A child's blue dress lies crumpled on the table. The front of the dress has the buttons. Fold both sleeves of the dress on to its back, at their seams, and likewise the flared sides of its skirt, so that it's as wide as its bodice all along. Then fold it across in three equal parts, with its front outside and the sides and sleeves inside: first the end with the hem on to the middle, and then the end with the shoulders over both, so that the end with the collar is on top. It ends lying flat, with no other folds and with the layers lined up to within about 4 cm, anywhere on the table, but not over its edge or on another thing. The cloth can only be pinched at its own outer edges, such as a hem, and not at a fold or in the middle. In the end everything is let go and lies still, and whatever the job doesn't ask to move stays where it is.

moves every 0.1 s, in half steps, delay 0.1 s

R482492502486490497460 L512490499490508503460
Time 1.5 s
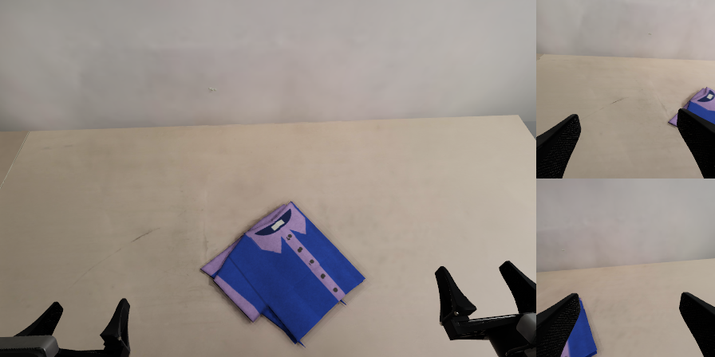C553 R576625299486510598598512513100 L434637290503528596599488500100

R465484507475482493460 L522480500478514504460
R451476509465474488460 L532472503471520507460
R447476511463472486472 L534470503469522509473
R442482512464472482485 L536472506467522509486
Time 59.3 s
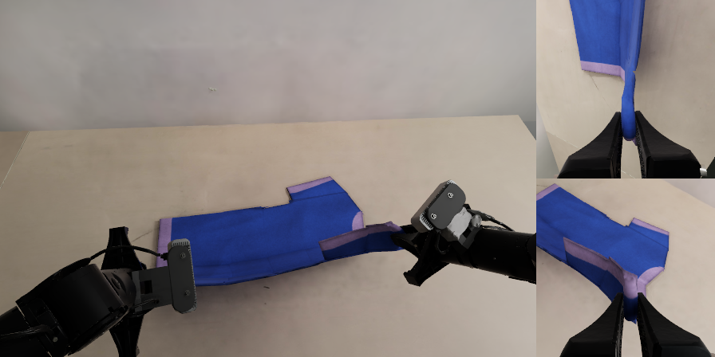C553 R556639318452572550570497571012 L451635295487591539517541410012

R496566435480494500500 L510564443469490493500
R492570439474492501500 L511568447464490496500
R492576443470492501500 L513572451462492500500
R490562455474492501500 L512556465470494501500
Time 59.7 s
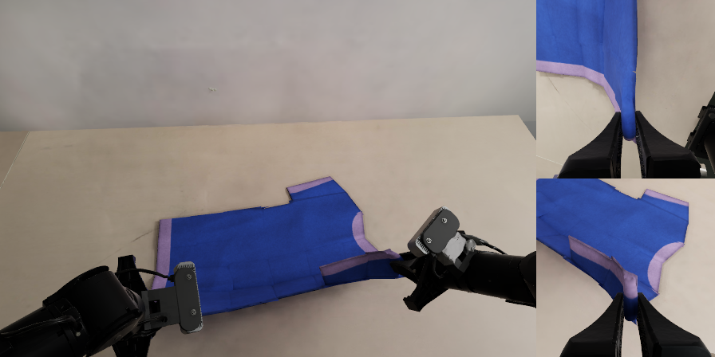C553 R557649310452577541570505571012 L452646286485597520522523405012

R492568455468490501500 L513558471468496503500
R490578455462488502500 L513566471463496504500
R490562461468490501500 L512552479474498503500
R488550475467492505500 L509534509481506504500
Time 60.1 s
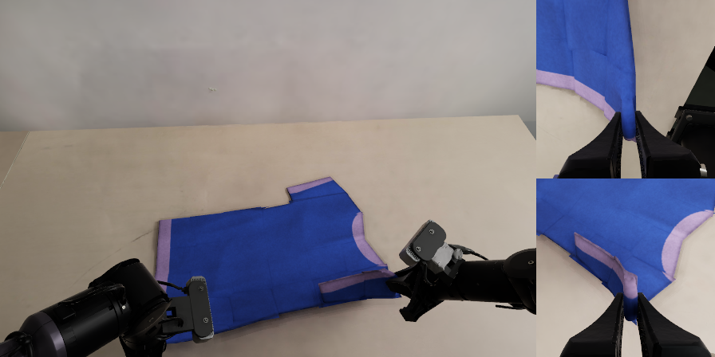C553 R557659305451583527569517571012 L453656280480598499525505403012

R485544486465492507500 L508520537487516505500
R484538496467492509500 L506510557492522503500
R484528498473492509500 L506502563498522502500
R484520494477492508500 L502498560500520500500
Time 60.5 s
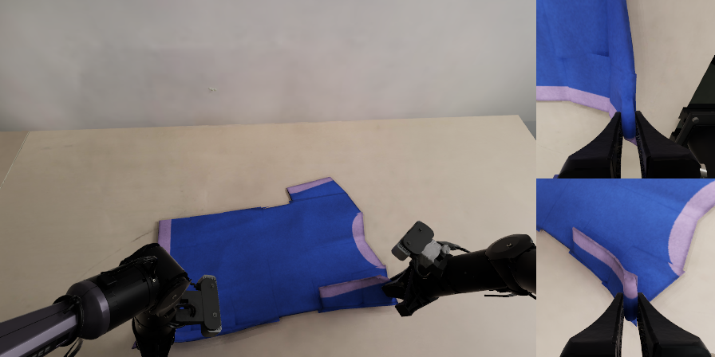C553 R557667306450586514568528568012 L454660284476597492518496402012

R485512488483492508500 L502496544502514498500
R485512484485492507500 L501502534498508498500
R484512482485492507500 L501506530496506498500
R486512482485492507500 L501508530
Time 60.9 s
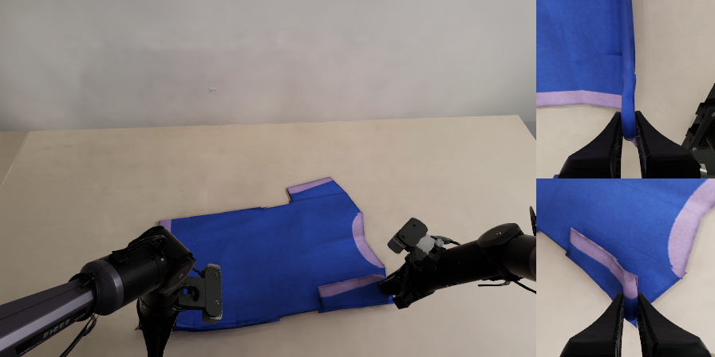C553 R557669308449586508567533567012 L453661290475596492512495401012

R486512480485492507500 L503508528496504498500
R486510480485494507500 L503506526
R486510480485494507500 L503506526496502498500
R486510480487494507500 L504506524
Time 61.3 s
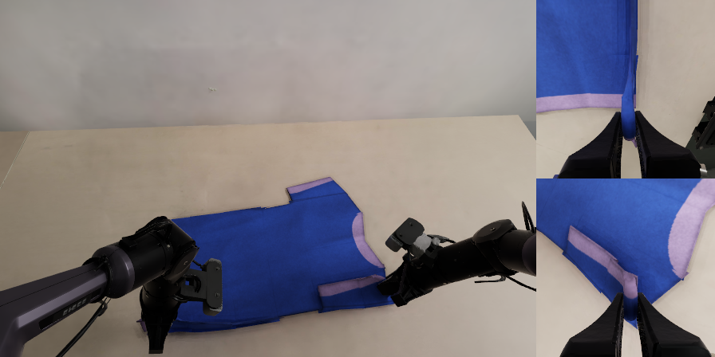C553 R557671308449586504566537565012 L453663293474596489510491401012

R486506480489492507500 L504504520498502498500
R486502480491492507500 L505500515
R486500480491492507500 L505498513
R486500479493492505500 L503496508
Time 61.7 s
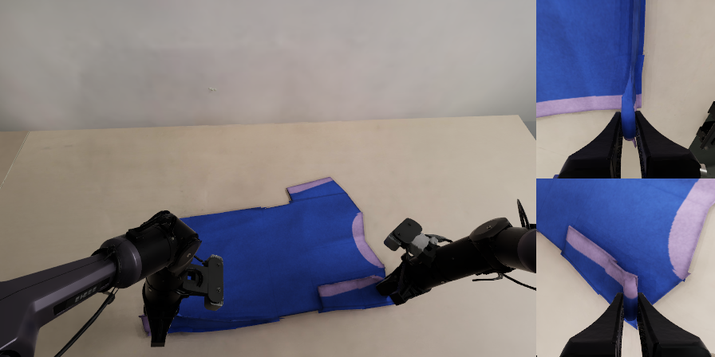C553 R557672308448585502566539564012 L453664295473596487510490401012

R488500479493494505500 L503496508
R488500479493494505500 L503496508
R488500479493494505500 L503496508
R488500479493494505500 L503496508
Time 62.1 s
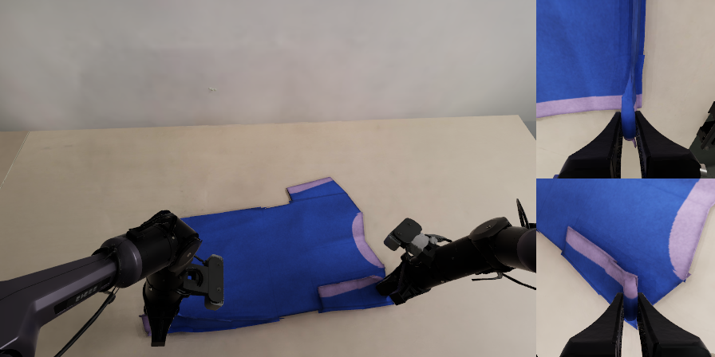C553 R556672308448585502566539564012 L453664295473596487509490401012

R488500479493494505500 L503496508
R490500481493494505500 L501498506
R491500485496494504500
R495502489
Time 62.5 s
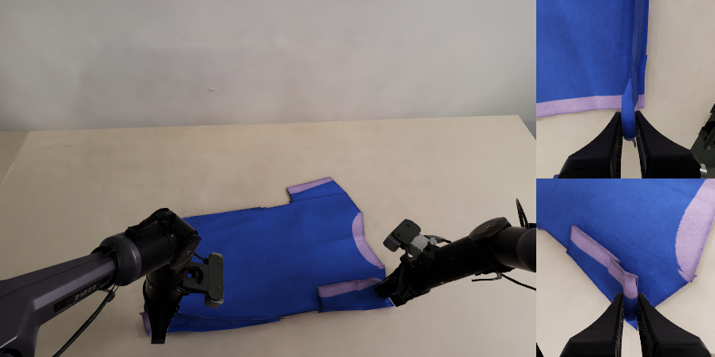C553 R556672307446584499564541565012 L453664296474596488509490401012

R497502492
R497502492
R497500492
R497502492
R497502492
R499502492
R499500494
R497500492
R497502492
R499502494
R499500494
R497500492
R497502492
R499502494
R498470504512500501490 L502468500514506497490
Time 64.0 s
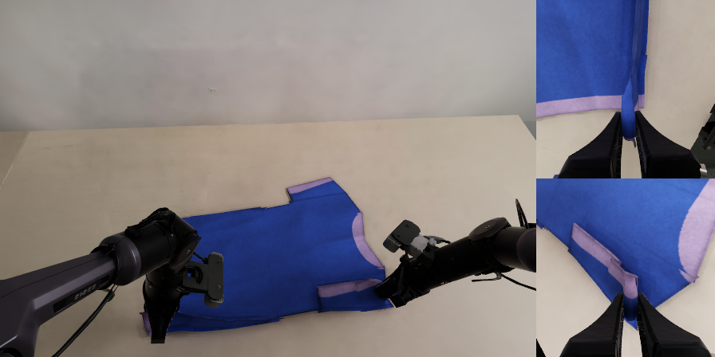C553 R555672307446584499564542565012 L453664296474596488509490401012

R497438514526500501490 L502436502531510493490
R495410530538500500490 L497414510543512494490
R494398544540502500490 L492408517547510497490
R492392558540504500490 L489408531546506499490
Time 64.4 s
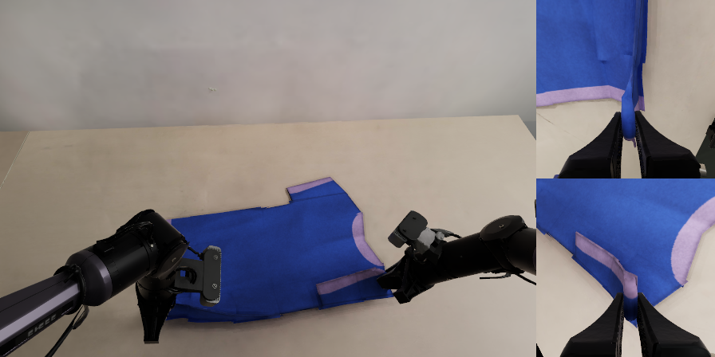C553 R555663310446584511563532571012 L454653298479598505505506400012

R493386572542506500490 L484408539546502501490
R492384576542506500490 L485404545548500501490
R494382578542506500490 L487400551550498501490
R494380582540506500490 L486392561548498503490
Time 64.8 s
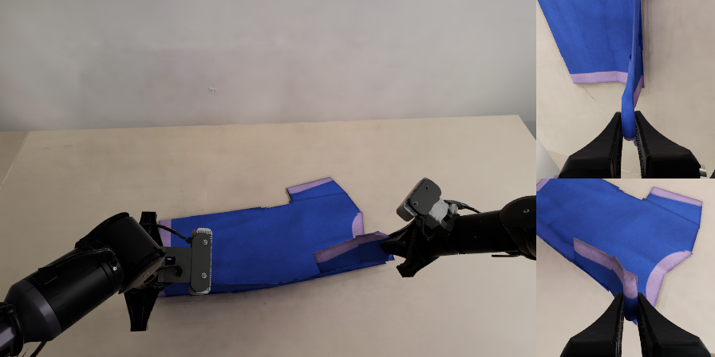C553 R554646321447579530565515575012 L453639305482593531503532405012

R495378588540506500490 L485386571546498505490
R497376592538506500490 L484382579543498508490
R497376592536504502490 L482380583543496508490
R497376594536506502490 L480378584541496510490
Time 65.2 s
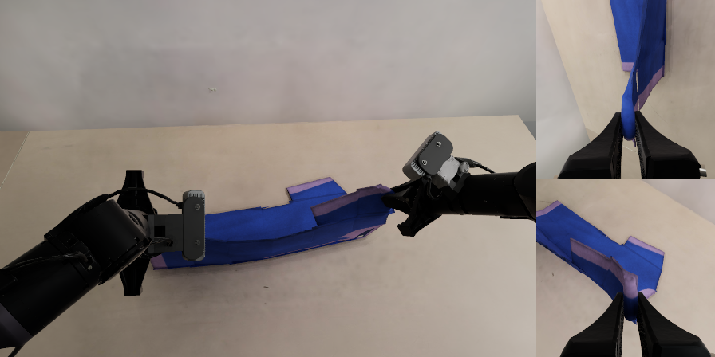C553 R553627335447571547565499576012 L453621317481582553502555416012

R495382594534506503490 L477382586541494510490
R494394600530506503490 L479390594535494510490
R495402608528506503490 L480398604529494509490
R497408614528508503490 L483402613525496509490
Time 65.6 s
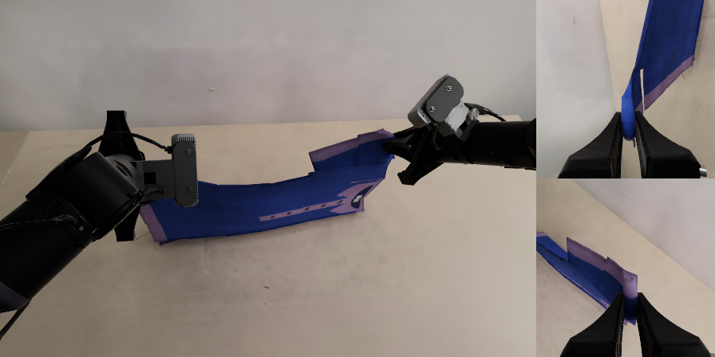C553 R552610351447561558566487574012 L450602331476569568502570429012

R496410616528508503490 L484404615525496507490
R496410616528508503490 L484406615525496507490
R496408616528508503490 L483404613525496507490
R498420604526508503490 L484418601523496506490
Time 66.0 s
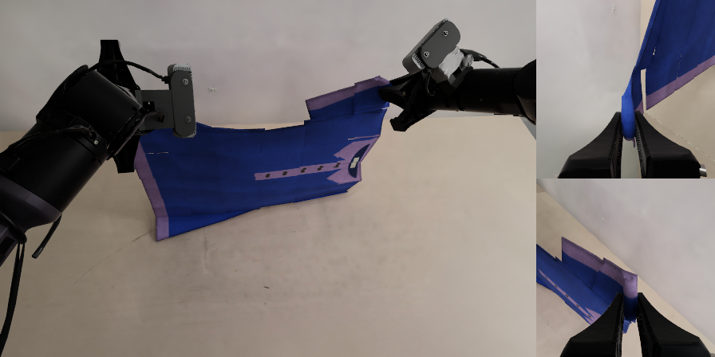C553 R551597370447553567567477571012 L448588351472560575502578438012

R499432594526508505490 L485432589523496506490
R498442582524506504490 L486446577520496504490
R498454562520506504490 L490458557516498504490
R499458554518506504490 L491460547516498504490
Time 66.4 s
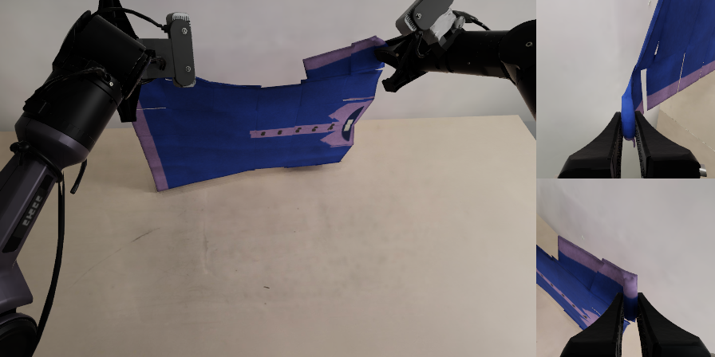C553 R550590385448545573568470567012 L446580366470552580502584446012

R499458548516506504490 L492464541516498504490
R499460546516506504490 L492464539516498504490
R500462538514506505490 L492468535514498503490
R501466532512506505490 L493470529514500503490
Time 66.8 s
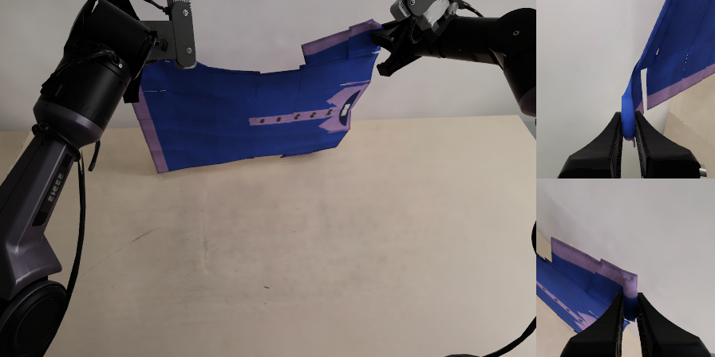C553 R549587393448541575568466565012 L446577373469548582502587450012

R501468526512506505490 L494472521512500503490
R500468522512504503490 L494472518510498503490
R500468520512504503490 L494472518510498501490
R500468520512504503490 L492476515510498501490
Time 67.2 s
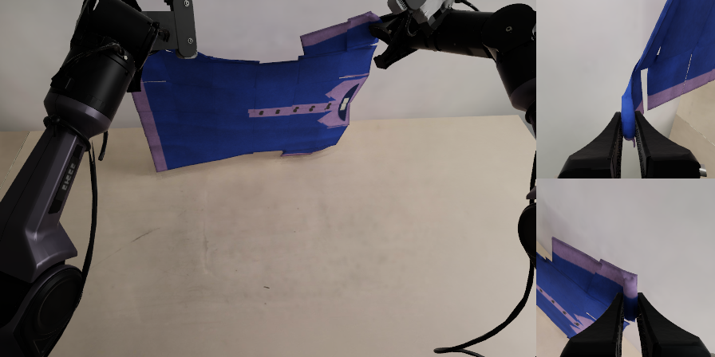C553 R549586397449538577569465563012 L446575377469545584502588453012

R500470520510504503490 L489480513508498503490
R501472514508504505490 L491482509506498503490
R501476508506504505490 L494482503506498503490
R500478502506502505490 L494484499
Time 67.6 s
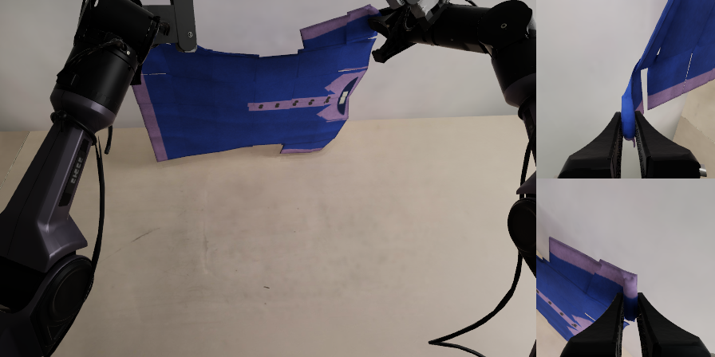C553 R549585400449536578569463562012 L446574380468543585501589455012

R500478500506502503490 L492486495
R500478500506502503490 L492486495
R498478500506502503490 L492486495
R498478500506502503490 L494486495
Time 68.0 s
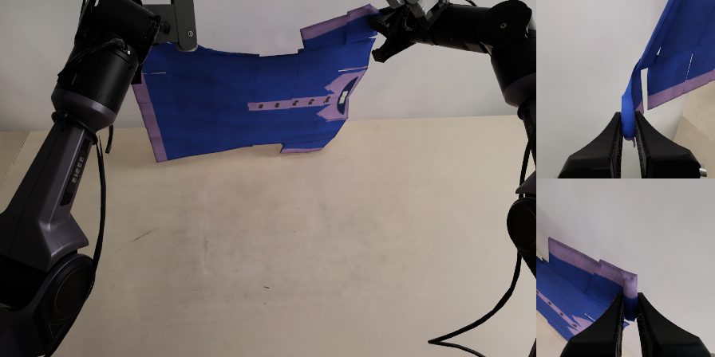C553 R549585400449536578570464562012 L446574380468543585501589455012

R500478500506502503490 L494486495
R500480500506502503490 L492486495
R500478500506502503490 L492486495
R500478500506502503490 L492486495
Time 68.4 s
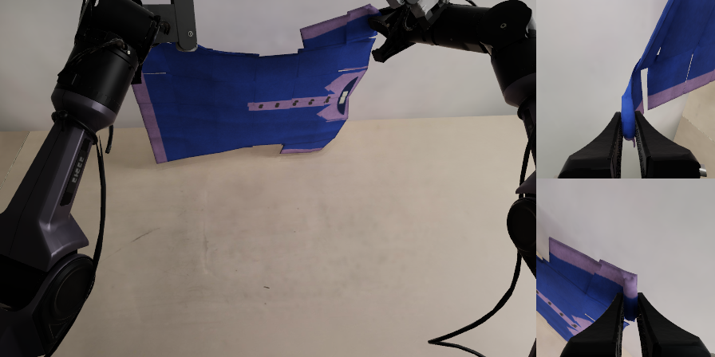C553 R549585400449536578570464562012 L446574380468543585501589455012

R500478500506502503490 L492486495
R498478500506502503490 L494486495
R498478500506502503490 L494486495
R500480500506502503490 L492486495
R502480500506502503490 L492486495
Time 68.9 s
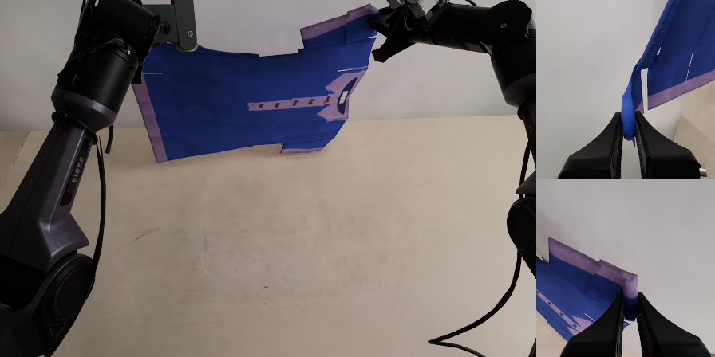C553 R549585400449536578570464562012 L446574380468543585501589455012

R502480500506502503490 L494486495
R500480500506502503490 L494486495
R500480500504502502490 L492486495
R500480500504502502490 L492486495
R500482500504502502490 L494486495
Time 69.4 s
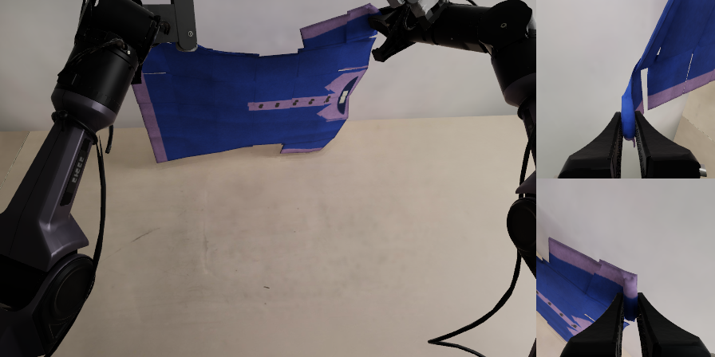C553 R549584400449535579570463562012 L446574380468543585501589455012

R500486500 L494486495
R500488500 L492486495
R500488500 L492486495
R500488498 L492486495
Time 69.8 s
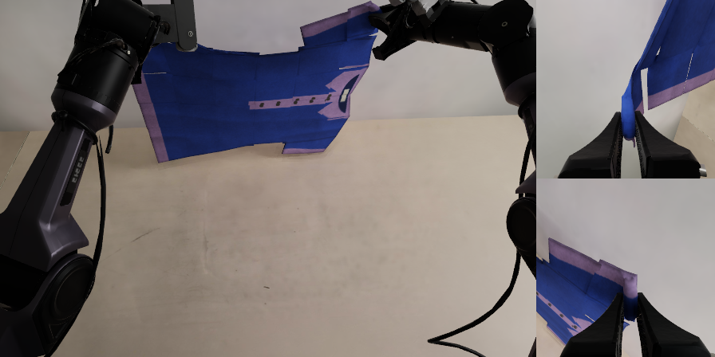C553 R549583400449535579570463561012 L446574380468543585501589455012

R500488498 L492486495
R500488500 L494486495
R500488498 L494488495
R500488498 L494488495
R500488498 L496490496
R498488498 L496490496
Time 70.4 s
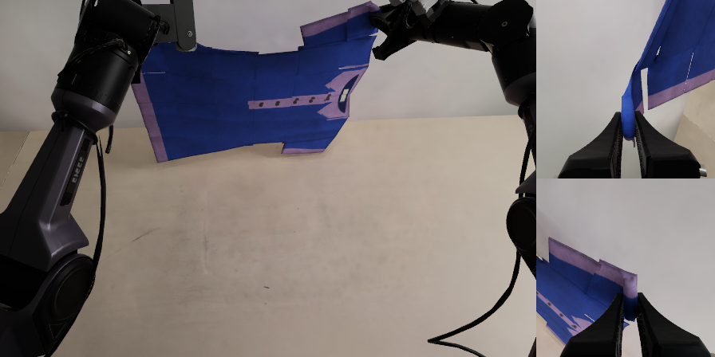C553 R549583400449535579570463561012 L445573380468542585500590456012

R498488498 L496490496
R500488500 L496490498
R500488498 L496490496
R500488498 L496490496
R500488498 L498490498
R500488498 L498492498
R500488498 L498492498
R500488498 L498494498
R498490498 L498494498
R500504476496500502508 L501512474494500497508
R505520454488500501500 L503532450488500499500
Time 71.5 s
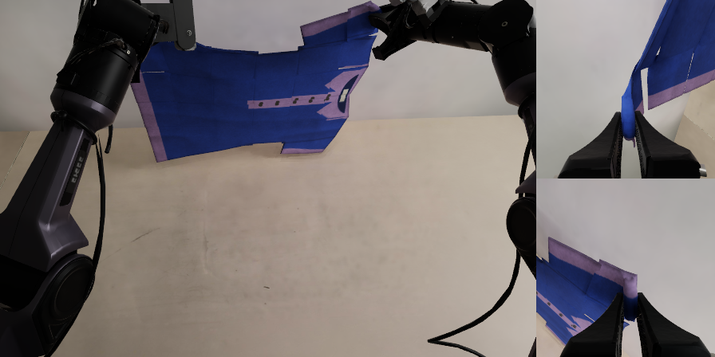C553 R549584400449536578570464562012 L445574380467542585500590455012

R506526440486500501500 L507546434482502498500
R503506454492500501500 L509532453488502499500
R505506452494500501500 L515530453490504499500
R508514444492500501500 L516538445490504497500
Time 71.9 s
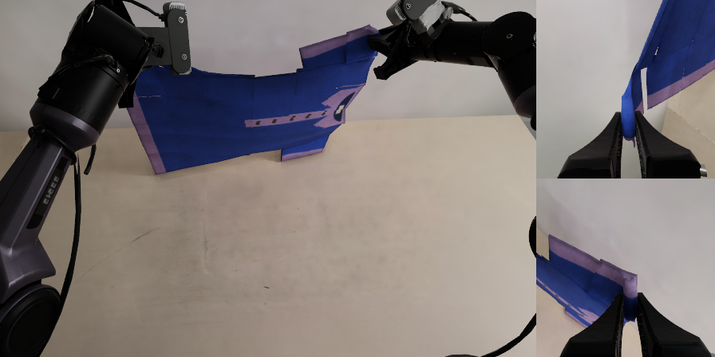C553 R549590392448543574569470566012 L444580370466550580501585447012

R511526433488500501500 L517546433486502497500
R511512453494502501500 L515530453492502497500
R513514451494502499500 L513528449492502497500
R512520443494502499500 L512536439492500497500
